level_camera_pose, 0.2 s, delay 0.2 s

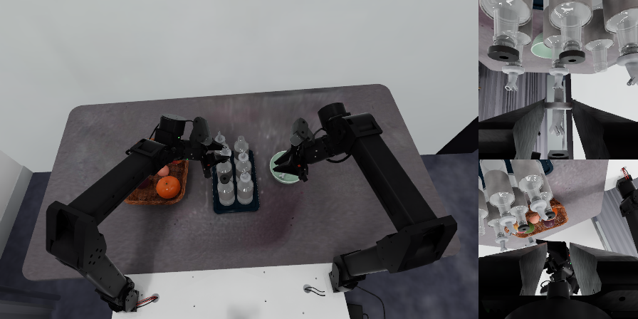R 97 650 369, -80 60 -3, -21 -33 -92, 26. L -54 706 445, 82 51 24, -27 -2 96, 32. Camera 920, -1 86 51, 100 1 0
R524663342420560497479467408026 L487676361582551524473498596032

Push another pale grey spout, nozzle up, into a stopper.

R527668347427568499456452424027 L484682365579553530465499594000
